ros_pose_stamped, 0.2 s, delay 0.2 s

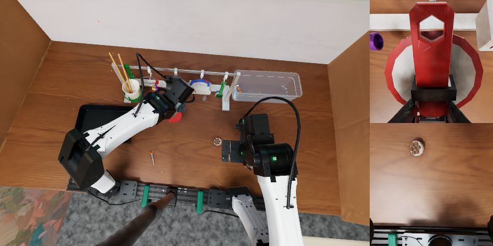R 165 -225 237, 25 1 -97, 3 -100 0, 94. L 371 29 175, 60 2 -80, 2 -100 -1, 22. Camera 17 -44 871, 34 2 -94, 10 -100 1
right_pose: {position: {x: 0.1648, y: -0.2245, z: 0.2374}, orientation: {x: -0.992, y: -0.016, z: -0.127, w: 0.001}}
right_gripper: {position: 0.0938}
left_pose: {position: {x: 0.3715, y: 0.0293, z: 0.1747}, orientation: {x: -0.948, y: -0.008, z: -0.319, w: 0.007}}
left_gripper: {position: 0.0217}

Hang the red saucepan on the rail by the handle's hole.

right_pose: {position: {x: 0.1649, y: -0.2245, z: 0.2372}, orientation: {x: -0.992, y: -0.016, z: -0.127, w: 0.001}}
left_pose: {position: {x: 0.3856, y: 0.0265, z: 0.1744}, orientation: {x: -0.951, y: -0.004, z: -0.309, w: 0.005}}
left_gripper: {position: 0.0000}
